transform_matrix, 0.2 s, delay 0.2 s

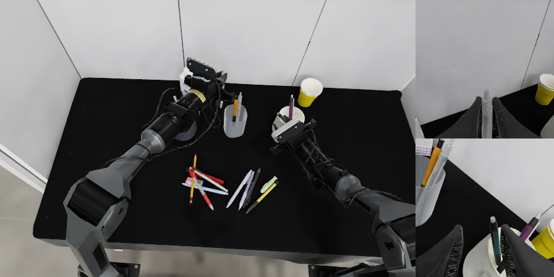R 423 -165 141, 88 32 -35, 45 -78 42, 32. L 499 18 255, 82 -49 -29, -49 -87 9, 8. Camera -48 51 900, 48 0 -88, 2 -100 1
right matrix: 0.141 0.453 0.880 0.423 0.532 -0.785 0.319 -0.165 0.835 0.423 -0.351 0.141; gripper: 0.032
left matrix: 0.301 -0.489 0.819 0.499 -0.069 -0.867 -0.493 0.018 0.951 0.092 -0.295 0.255; gripper: 0.008

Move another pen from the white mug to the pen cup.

right matrix: 0.079 0.417 0.906 0.420 0.578 -0.759 0.299 -0.179 0.812 0.500 -0.301 0.134; gripper: 0.033
left matrix: 0.292 -0.512 0.807 0.501 -0.060 -0.852 -0.519 -0.006 0.954 0.103 -0.280 0.253; gripper: 0.000
